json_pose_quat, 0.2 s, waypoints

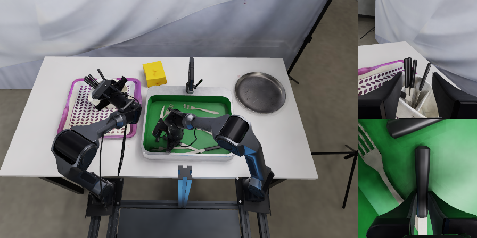R 219 11 21, 0 -2 -100, 91 -41 1, 16. L 381 306 241, 71 65 -25, 70 -66 27, 42. Camera -170 3 974, 47 -1 -88, -2 -100 0
{"right": {"position": [0.219, 0.011, 0.021], "rotation": [0.007, 0.840, 0.543, -0.004], "gripper": 0.016}, "left": {"position": [0.381, 0.306, 0.241], "rotation": [0.140, -0.688, -0.387, -0.598], "gripper": 0.042}}

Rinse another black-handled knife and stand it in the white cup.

{"right": {"rotation": [0.007, 0.839, 0.544, -0.004], "gripper": 0.000}}
